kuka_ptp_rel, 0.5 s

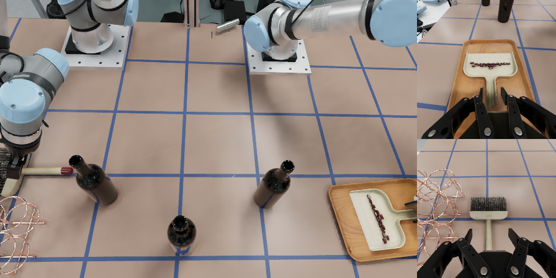R joints 82 -71 113 -139 -118 80, 548 -442 98, 1 -48 -88, -100 0 -1, 87. L joints -46 -143 -59 -92 63 135, 677 679 36, 6 -57 -82, -100 -10 0, 47. Camera 872 47 801, -49 4 -87, 1 100 4

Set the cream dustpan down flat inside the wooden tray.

L: PTP_REL {A1 -0.95, A2 3.25, A3 -3.15, A4 1.97, A5 1.28, A6 -1.56}
L: GRIP(21.5)
